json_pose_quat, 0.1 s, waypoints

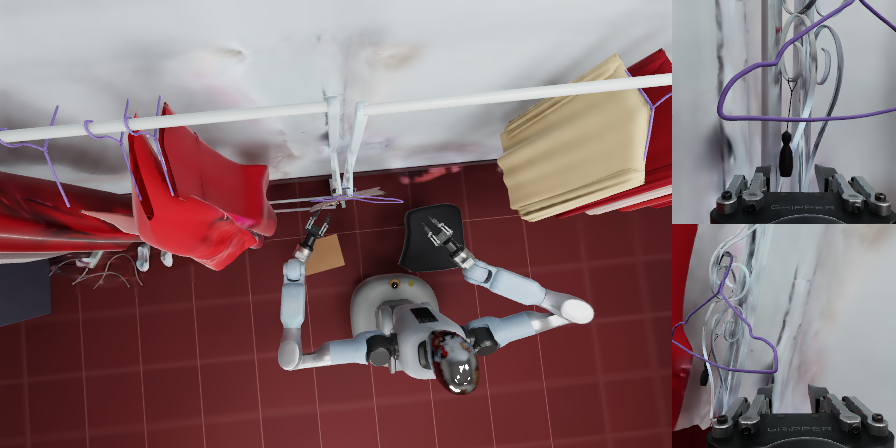R 496 -45 912, 79 61 0, 60 -77 22, 33. L 583 368 805, 84 -54 -1, -54 -84 0, 42. Camera 455 341 2154, 5 -1 -100, -10 -100 1
{"right": {"position": [0.496, -0.045, 0.912], "rotation": [0.156, -0.642, -0.301, -0.688], "gripper": 0.033}, "left": {"position": [0.583, 0.368, 0.805], "rotation": [0.200, 0.682, -0.200, 0.674], "gripper": 0.042}}

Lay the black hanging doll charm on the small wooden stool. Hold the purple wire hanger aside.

{"right": {"position": [0.528, 0.009, 0.914], "rotation": [0.158, -0.644, -0.304, -0.684], "gripper": 0.029}, "left": {"position": [0.609, 0.362, 0.794], "rotation": [0.203, 0.678, -0.205, 0.676], "gripper": 0.037}}
